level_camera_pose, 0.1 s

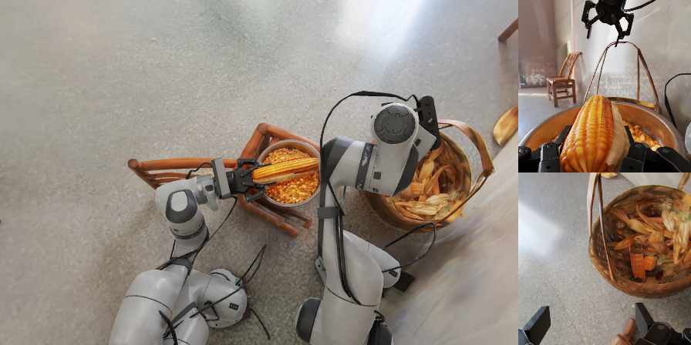R 367 820 354, 37 87 33, 17 28 -94, 88. L 37 956 270, 97 3 23, 23 -1 -97, 56. Camera 1412, 0 96 28, 100 0 0
R592705339537587533517528406088 L509739318597503523523499403056

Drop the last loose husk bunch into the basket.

R591704338537587533515530406088 L510742318597506522522498403015
